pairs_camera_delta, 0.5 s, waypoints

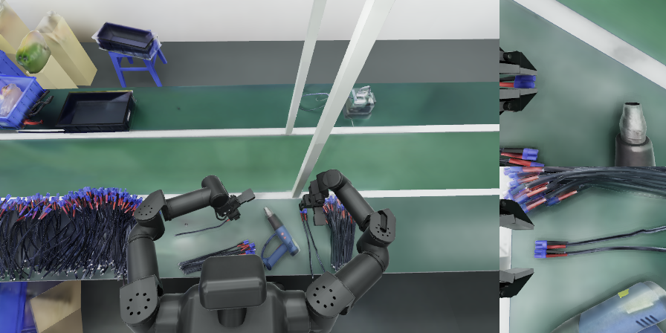R 285 204 1221, -1 47 88, -100 3 -3, 50. L -70 239 1235, 15 40 91, 50 76 -41, 17. Camera 1274, 1 -47 -88

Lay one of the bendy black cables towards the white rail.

R: position x=+0 y=+0 z=+0 grip=+1 | L: position x=-7 y=-18 z=+40 rotation rx=+0.5 ry=-0.2 rz=+0.7 grip=-15
